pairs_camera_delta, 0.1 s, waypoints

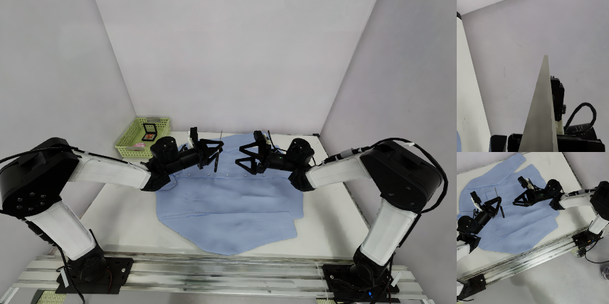R 43 14 615, -99 -14 -3, 9 -47 -88, 93. L -31 -17 641, 87 -34 35, 14 -53 -84, 33. Camera 652, 2 -75 -66

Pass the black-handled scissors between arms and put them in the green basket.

R: position x=+20 y=+6 z=-3 rotation rx=-2.1 ry=-0.1 rz=-1.6 grip=+1 | L: position x=-28 y=-16 z=-6 rotation rx=+2.0 ry=+1.0 rz=-1.8 grip=-7
